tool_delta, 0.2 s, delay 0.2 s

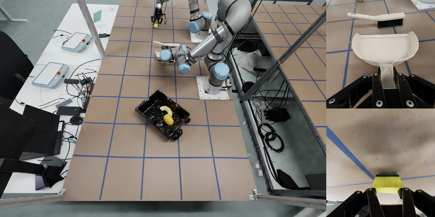R -54 978 1639, -18 71 -68, 97 0 -26, 48. L 57 908 991, 7 78 63, 99 1 -12, 30. Camera 999, 3 87 48, 100 -3 0

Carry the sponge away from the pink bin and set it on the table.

R500500500500500500460 L485501517500500500470
